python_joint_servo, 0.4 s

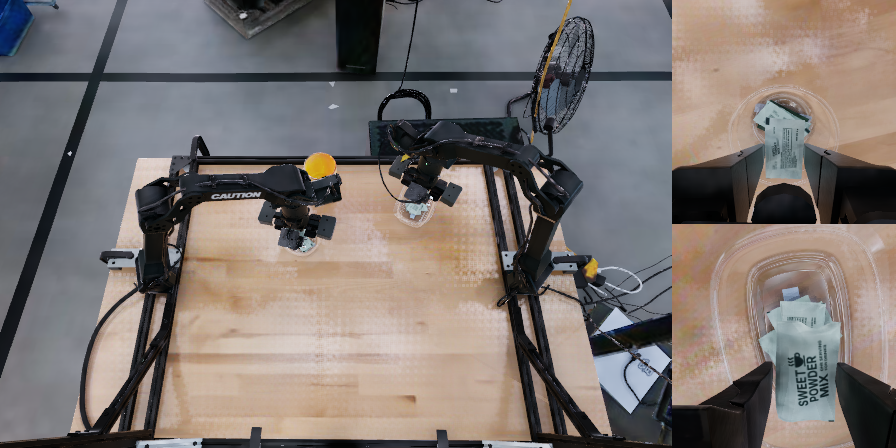R joints -41 106 77 -61 0 -100, 224 -210 74, 0 0 -100, 53 85 0, 33. L joints 19 114 89 -65 0 123, 113 103 80, 1 -1 -100, -25 -97 0, 31. Camera -295 4 1025, 41 1 -91, 1 -100 -1
right.servo_j([-0.716, 1.851, 1.346, -1.064, -0.006, -1.738])
right.gripper.move(0.033)
left.servo_j([0.327, 1.983, 1.550, -1.139, -0.005, 2.143])
left.gripper.move(0.031)

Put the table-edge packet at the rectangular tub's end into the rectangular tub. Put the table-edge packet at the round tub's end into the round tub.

right.servo_j([-0.713, 1.885, 1.284, -0.971, 0.001, -1.731])
right.gripper.move(0.028)
left.servo_j([0.326, 2.006, 1.472, -1.038, -0.009, 2.137])
left.gripper.move(0.027)
